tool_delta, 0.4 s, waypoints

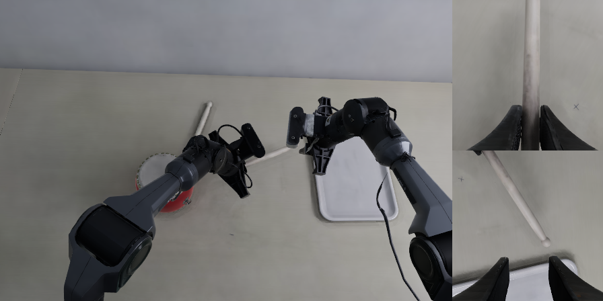R 190 774 437, -26 93 26, 12 -24 96, 33. L 38 859 416, 31 90 31, 44 16 -89, 14. Camera 944, 1 88 47, 100 -1 0

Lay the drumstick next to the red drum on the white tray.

R512499521506501491499 L512478495492519538486
